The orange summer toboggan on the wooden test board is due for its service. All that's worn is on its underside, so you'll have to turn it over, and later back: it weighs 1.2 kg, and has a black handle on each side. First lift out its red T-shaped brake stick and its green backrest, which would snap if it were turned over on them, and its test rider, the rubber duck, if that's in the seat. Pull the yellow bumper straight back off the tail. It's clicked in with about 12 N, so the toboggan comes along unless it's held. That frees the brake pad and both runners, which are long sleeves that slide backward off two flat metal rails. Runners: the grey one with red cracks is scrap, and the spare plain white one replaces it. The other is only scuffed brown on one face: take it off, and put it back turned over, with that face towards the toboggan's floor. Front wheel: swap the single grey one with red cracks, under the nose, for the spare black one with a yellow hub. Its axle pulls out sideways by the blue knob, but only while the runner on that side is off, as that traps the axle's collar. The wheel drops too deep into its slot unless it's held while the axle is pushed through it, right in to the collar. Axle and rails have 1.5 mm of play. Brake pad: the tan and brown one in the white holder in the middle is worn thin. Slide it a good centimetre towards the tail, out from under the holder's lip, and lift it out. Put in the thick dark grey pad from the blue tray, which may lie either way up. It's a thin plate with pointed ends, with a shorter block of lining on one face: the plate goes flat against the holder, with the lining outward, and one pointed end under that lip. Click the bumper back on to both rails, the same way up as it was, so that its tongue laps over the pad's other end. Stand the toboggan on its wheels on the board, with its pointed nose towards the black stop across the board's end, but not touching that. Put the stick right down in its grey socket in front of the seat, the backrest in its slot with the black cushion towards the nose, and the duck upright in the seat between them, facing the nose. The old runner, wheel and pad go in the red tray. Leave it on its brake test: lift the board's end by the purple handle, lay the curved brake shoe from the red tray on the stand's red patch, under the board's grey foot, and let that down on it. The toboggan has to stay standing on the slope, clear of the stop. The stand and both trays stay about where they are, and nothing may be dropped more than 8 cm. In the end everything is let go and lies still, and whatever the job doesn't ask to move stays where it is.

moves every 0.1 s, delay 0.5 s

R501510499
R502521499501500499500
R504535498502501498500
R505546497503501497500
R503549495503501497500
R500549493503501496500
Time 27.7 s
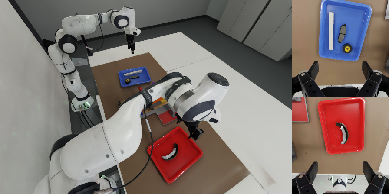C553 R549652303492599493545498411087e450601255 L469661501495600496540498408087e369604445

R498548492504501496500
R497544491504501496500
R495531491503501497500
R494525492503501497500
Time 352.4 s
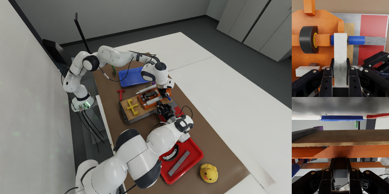C553 R530708389453499588412499453025e492631270 L538702398516598509546501411025e414634431

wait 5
L501501501500500499518
L501501501500500499518
L501501501500500499518
L500501498499499500511
L499500492
L499500490
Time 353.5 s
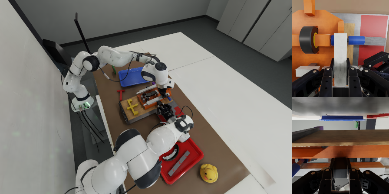C553 R530708389453499588412499453025e492631271 L538702399516598509546501411025e414634431

L499500490
L499500490
L499500490
L499500490
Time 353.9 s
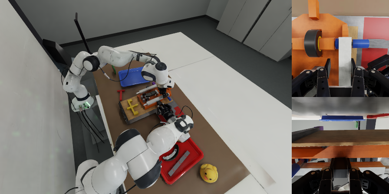C553 R530708389453499588412499453025e492631271 L539702401516598511546503411043e414634431

L499500490
L499490491
L499480493
L497469495
L494462497
L482468494497499504500
L470477491496500506500
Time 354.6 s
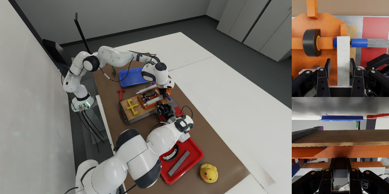C553 R530708389453499588412499453025e492631271 L539702400516598511545503411043e414634430

L457487488495501509500
L447492489495502510500
L441496491496502511500
L436498494496502512500
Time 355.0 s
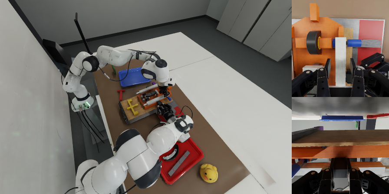C553 R530708389453499588412499453025e492631271 L540694399517598511546501411043e414634429

L432498495496502512500
L431499495496502512500
L430499496497502511500
L430500496497501511500
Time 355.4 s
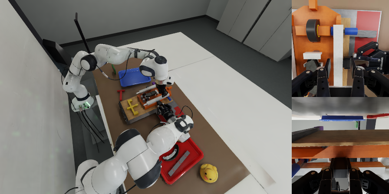C553 R530708389453499588412499453025e492631271 L533690394511599505547499411043e411631429

L430501496497501511500
L430502496497501511500
L430504496497501511500
L431505497497501511500
